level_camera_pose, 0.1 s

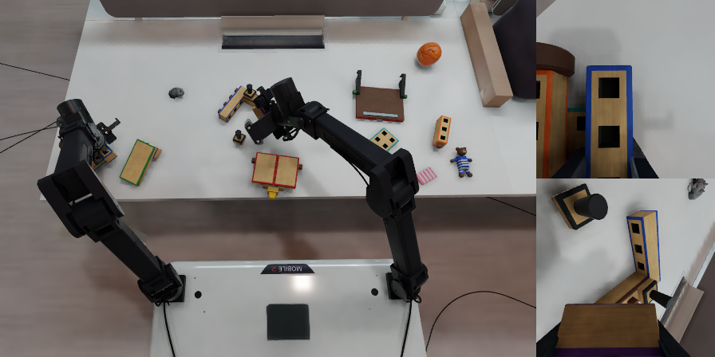R -7 820 525, -47 74 48, -51 -67 54, 63. L -500 857 444, -35 87 35, 70 -1 72, 31. Camera 907, 1 93 36, 100 -1 0
R498705381453574548449433554063 L375714361465587535570499572031

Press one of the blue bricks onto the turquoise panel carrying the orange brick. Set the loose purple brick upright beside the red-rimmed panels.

R494704377454575547436435541022 L375714361464587535570499572000
